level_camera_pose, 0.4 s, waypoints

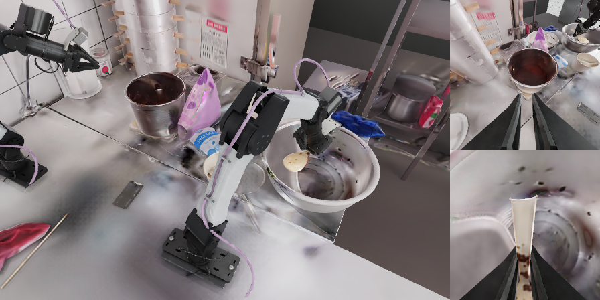R 297 695 691, 29 93 24, 63 0 -78, 15. L -404 504 874, 79 53 32, 39 -3 -92, 15. Camera 783, 1 71 70, 100 -2 0
R574674423529593524563500422015 L399626469579553532539497408015

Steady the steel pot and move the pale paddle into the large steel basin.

R575685421527594522565500424000 L398619467581548532537499407015
